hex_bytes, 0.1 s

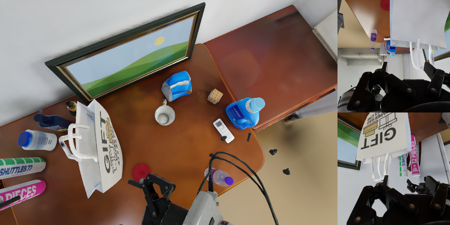R -47 431 -111, -78 60 20, -26 -3 -96, 88. L -253 459 -140, 74 56 38, -46 0 89, 88. Camera 904, 11 97 21, 99 -12 0

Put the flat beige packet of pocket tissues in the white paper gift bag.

7FB80580280080080000E800800800800800800000
